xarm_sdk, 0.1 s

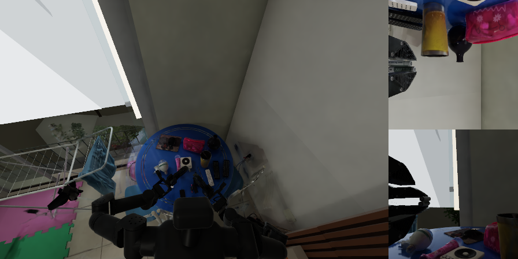R 399 -18 197, 74 67 0, 0 0 -100, 48. L 460 52 199, 71 -71 0, 0 0 100, 19. Camera -54 -2 1260, 65 0 -76, 2 -100 2
right.set_servo_cartesian([398.8, -17.7, 197.1, -90.1, 0.0, -47.9])
right.set_gripper_position(375)
left.set_servo_cartesian([459.9, 51.6, 198.5, 90.3, 0.0, 44.9])
left.set_gripper_position(152)

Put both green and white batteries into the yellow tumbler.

right.set_servo_cartesian([407.4, -10.5, 197.6, -90.2, 0.1, -47.8])
right.set_gripper_position(387)
left.set_servo_cartesian([459.6, 51.4, 198.6, 90.3, 0.0, 44.8])
left.set_gripper_position(0)
